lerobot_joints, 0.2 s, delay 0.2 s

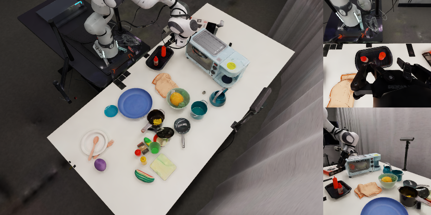R joints 13 20 15 -106 11 95 25, 399 281 176, -58 0 -81, 0 100 0, 77. Camera 1142 -617 1380, -30 34 -89, 74 67 0
{"j1.pos": 13.4, "j2.pos": 20.5, "j3.pos": 15.0, "j4.pos": -106.4, "j5.pos": 10.7, "j6.pos": 95.4, "j7.pos": 24.6, "grip.pos": 88}

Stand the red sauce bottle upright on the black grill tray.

{"j1.pos": 13.1, "j2.pos": 17.2, "j3.pos": 14.9, "j4.pos": -103.5, "j5.pos": 10.9, "j6.pos": 89.8, "j7.pos": 25.3, "grip.pos": 100}
